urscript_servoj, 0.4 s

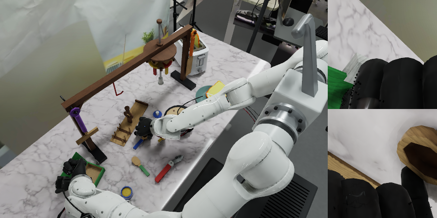R joints -50 -104 16 -46 -78 31 40, 484 139 14, -1 17 -99, -100 -2 1, 28, tips 17 -133 209, 30 -156 193, 12 -122 113, 25 -126 115, 25 -115 98. L joints 59 -29 -49 -57 157 9 38, 579 534 156, 72 60 -35, 51 -80 -32, 89, tips -54 110 197, -49 225 197, -8 130 109, -4 126 98, 9 126 85. Camera 41 551 1052, 36 -46 -81, -79 -61 0
servoj([-0.8709, -1.8213, 0.2859, -0.8114, -1.3653, 0.5475, 0.7015]) # right
rq_move(177) # right
set_thumb([0.017, -0.133, 0.209]) # right
set_index([0.030, -0.156, 0.193]) # right
set_middle([0.012, -0.122, 0.113]) # right
set_ring([0.025, -0.126, 0.115]) # right
set_little([0.025, -0.115, 0.098]) # right
servoj([1.0236, -0.5069, -0.8628, -0.9947, 2.7396, 0.1618, 0.6713]) # left
rq_move(11) # left
set_thumb([-0.054, 0.110, 0.197]) # left
set_index([-0.049, 0.225, 0.197]) # left
set_middle([-0.008, 0.130, 0.109]) # left
set_ring([-0.004, 0.126, 0.098]) # left
set_little([0.009, 0.126, 0.085]) # left

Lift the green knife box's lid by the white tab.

servoj([-0.8685, -1.8228, 0.2904, -0.8100, -1.3641, 0.5460, 0.7048]) # right
rq_move(134) # right
set_thumb([0.011, -0.128, 0.212]) # right
set_index([0.027, -0.164, 0.199]) # right
servoj([1.0076, -0.4984, -0.8277, -0.9953, 2.7172, 0.1660, 0.6601]) # left
rq_move(5) # left
set_thumb([-0.053, 0.110, 0.197]) # left
set_index([-0.049, 0.224, 0.197]) # left
